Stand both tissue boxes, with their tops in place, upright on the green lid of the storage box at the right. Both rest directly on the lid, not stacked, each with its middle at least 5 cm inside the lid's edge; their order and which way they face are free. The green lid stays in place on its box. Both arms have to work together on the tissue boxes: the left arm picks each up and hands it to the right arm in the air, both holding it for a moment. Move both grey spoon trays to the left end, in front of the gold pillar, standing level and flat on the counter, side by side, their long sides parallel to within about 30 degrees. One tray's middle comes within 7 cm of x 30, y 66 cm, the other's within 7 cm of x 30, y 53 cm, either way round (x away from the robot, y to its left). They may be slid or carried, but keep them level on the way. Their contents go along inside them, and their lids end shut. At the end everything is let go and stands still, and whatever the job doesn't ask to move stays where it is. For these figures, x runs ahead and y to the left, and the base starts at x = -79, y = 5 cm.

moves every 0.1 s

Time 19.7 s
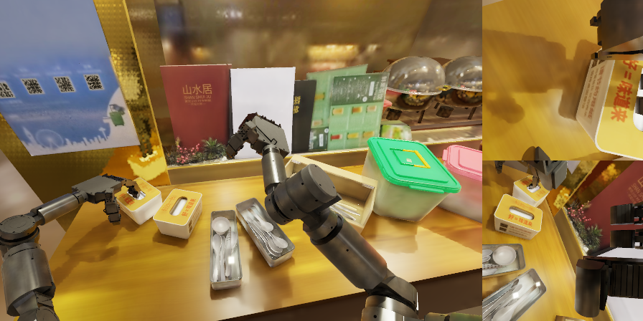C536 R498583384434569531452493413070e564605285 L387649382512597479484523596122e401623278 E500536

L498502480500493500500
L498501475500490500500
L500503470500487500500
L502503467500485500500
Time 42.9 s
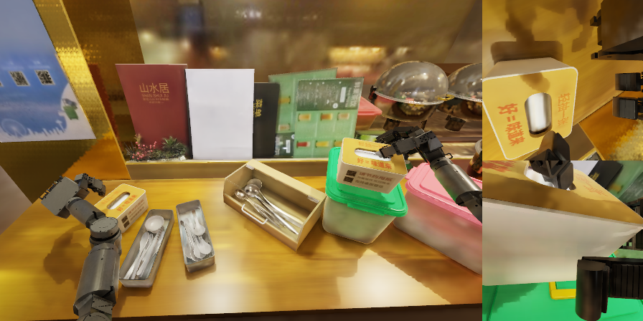C536 R611590386424551540442472424047e651601266 L362636386526576560403521515069e430617275 E500536

R529502499 L493504496
R518502499 L498501499
R507501500
R502501500e505494500
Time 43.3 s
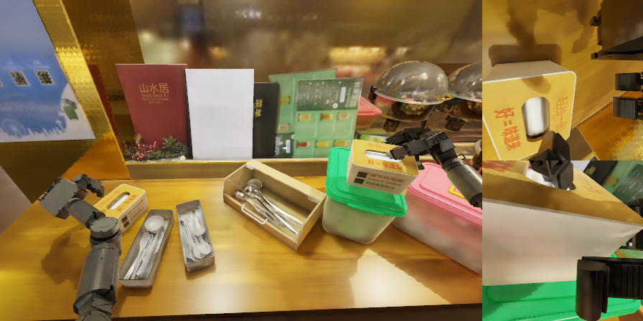C536 R617591386424552540441472424047e656597263 L361636386525576560403521513069e430616276 E500536

Re504494500
hold
hold
hold
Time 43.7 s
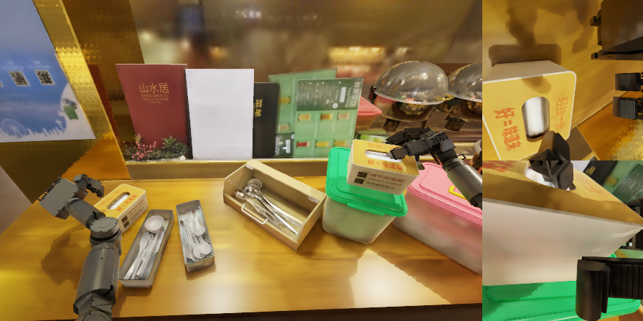C536 R617591386425552540441472424047e656595263 L361636386525576560403521513069e430616276 E500536

hold
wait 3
R499503501499500501490
R498507502497500501490
R498512502495500501490
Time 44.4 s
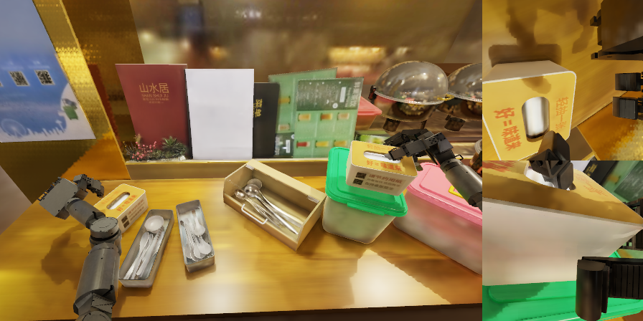C536 R617592386424553538441470425047e657594264 L361636386525577560403521513069e430616276 E500536

R498515503495500502490e505487506
R498518503495500502490e505487506
R499519503495500501490
R499516502497500501490
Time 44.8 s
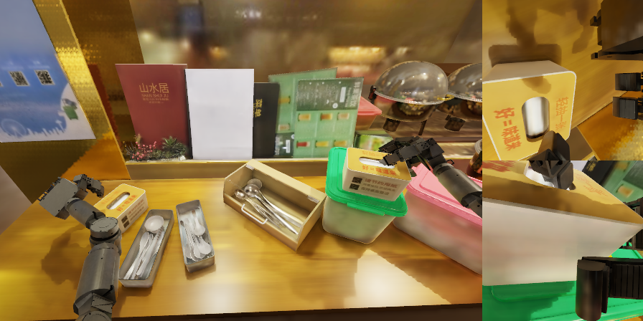C536 R616600388423553535442463427047e658591266 L361636386525577560403521513069e430616276 E500536

R500511501
R500508500e504493501
R500505500e505490502
R501503500500501499530
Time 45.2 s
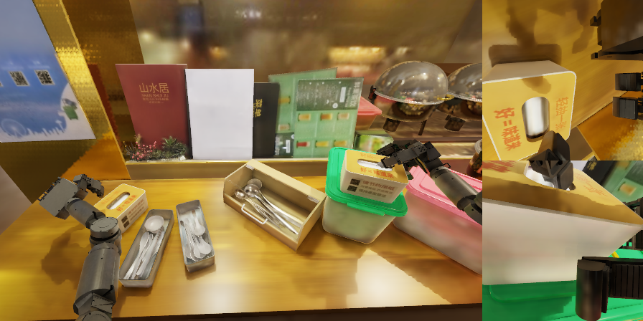C536 R616602388422552535443462427047e658590266 L361636386525577560403521513069e430616276 E500536

R500502500499500500530
R501501500499500500529e503494501
hold
hold
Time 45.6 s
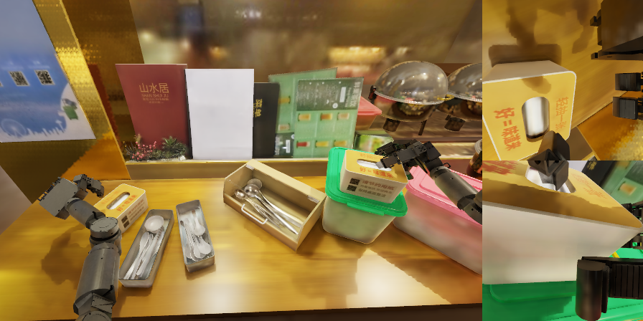C536 R615602388422552534443462428065e659589267 L361636386525577560403521513069e430616276 E500536

hold
hold
hold
R500498499
R500496499501500500500
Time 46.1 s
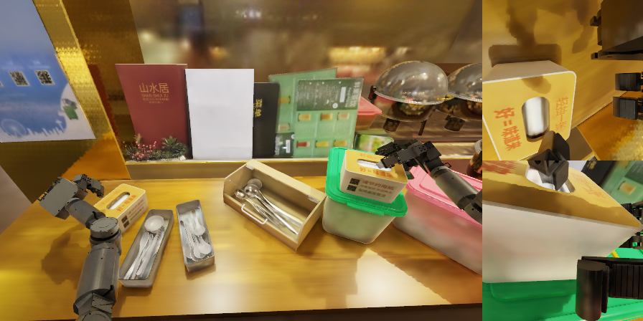C536 R616601388422552534442462428065e659588266 L361636386525577560403521513069e430616276 E500536

R501489498503500498500
R503483497504500497500
R504473496506500494505e510480498
R504466496507499492505e511475499
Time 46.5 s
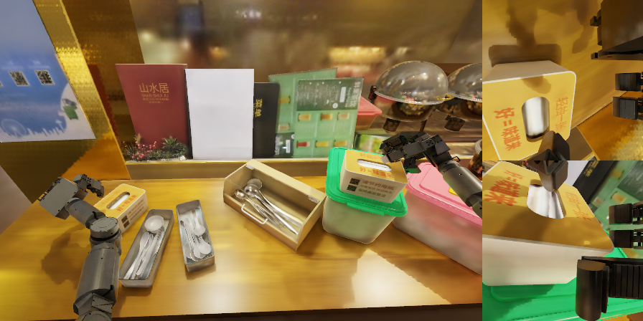C536 R617592386425555538440471425067e661584266 L361636386525577560403521513069e430616276 E500536

R495467497507498490500
R485472497507497491500
R468481498506495493500
R455489499504494495500
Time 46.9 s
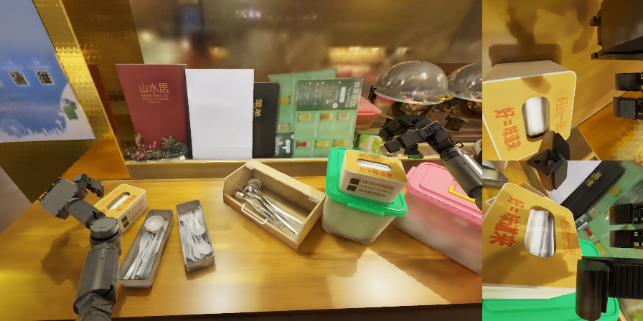C536 R608582385431560539442485420068e660583269 L361636386525577560403521513069e430616276 E500536

R443496500503492497500
R438499501502491498500
R436501500501491499500e473513528
R436501500501492499500
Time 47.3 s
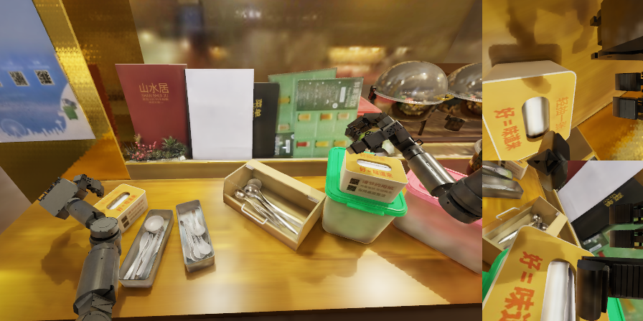C536 R582582386428562532452489413068e650589280 L361636386525577560403521513069e430616276 E500536

R436501500501492498500
R435501500501492498500
R435501500501492498500
R435501500501491498500
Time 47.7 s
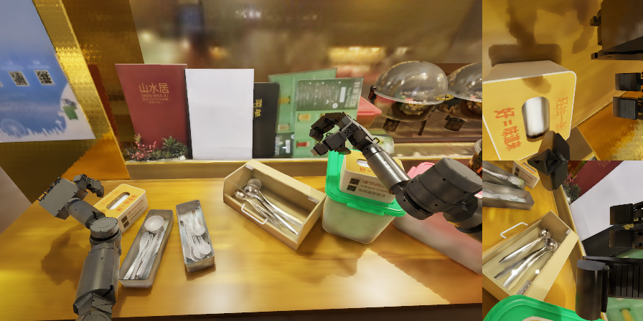C536 R555583386427564524462492408069e635593291 L361636386525577560403521513069e430616276 E500536

R436501500501491498500
R436501500501491499500
R436501500501492499500e453511513
R435501500501492498500e450511510
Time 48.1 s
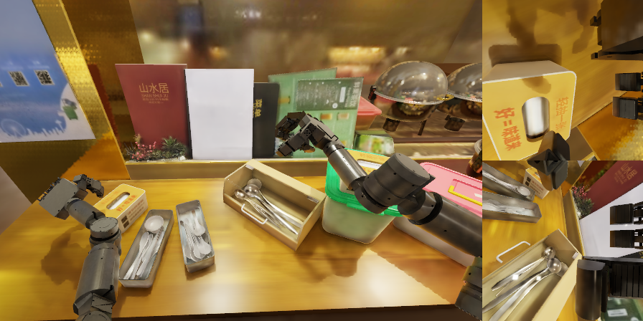C536 R528584387427566516474494404069e617595298 L361636386525577560403521513069e430616276 E500536

R436501499501491499500
R438501499501491498500
R449501499501493498500
R458500499501495499500e465502500
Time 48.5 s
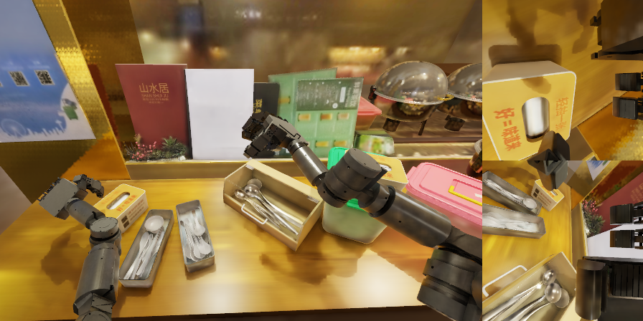C536 R505584387427568509484496401069e601595302 L361636386525577560403521513069e430616276 E500536

R472501500501497499500e473506497
R481500499500497500500
R491500499
R498500500
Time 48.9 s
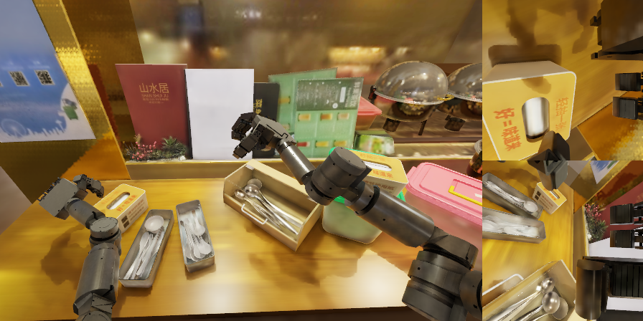C536 R498585387428569507487496401069e594596301 L361636386525577560403521513069e429616276 E500536

hold
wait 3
L501504501501500499500
L502507502501500498500
L503514504500500496500
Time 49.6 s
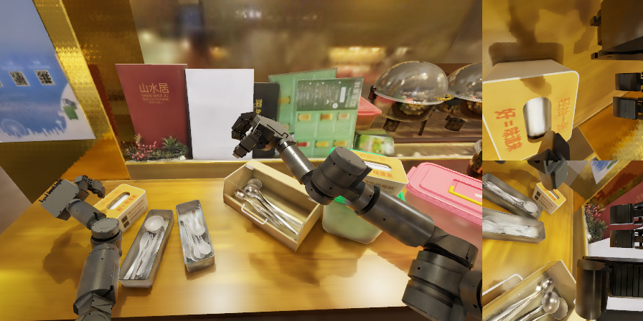C536 R498585387428569507487496401069e594595301 L362639386526576560404523513069e429616276 E500536

L504519506500499494500
L505524507500499492500
L505526508501499492500
L503524507500499494500
